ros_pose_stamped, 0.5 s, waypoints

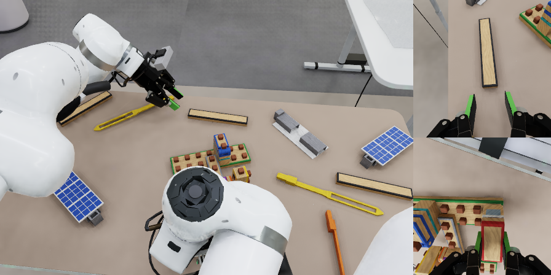R 280 22 78, 26 6 -96, -33 94 -3, 32. L 706 125 57, -7 -70 -71, -99 10 0, 48. Camera 7 -29 738, 63 5 -77, 8 -100 0
right_pose: {position: {x: 0.2796, y: 0.0220, z: 0.0778}, orientation: {x: -0.170, y: 0.977, z: 0.007, w: 0.132}}
right_gripper: {position: 0.0318}
left_pose: {position: {x: 0.7060, y: 0.1246, z: 0.0567}, orientation: {x: 0.618, y: -0.687, z: 0.257, w: 0.283}}
left_gripper: {position: 0.0483}

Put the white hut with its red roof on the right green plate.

right_pose: {position: {x: 0.2795, y: 0.0228, z: 0.0719}, orientation: {x: -0.170, y: 0.976, z: 0.009, w: 0.134}}
right_gripper: {position: 0.0003}
left_pose: {position: {x: 0.7057, y: 0.1242, z: 0.0564}, orientation: {x: 0.618, y: -0.688, z: 0.256, w: 0.282}}
left_gripper: {position: 0.0487}
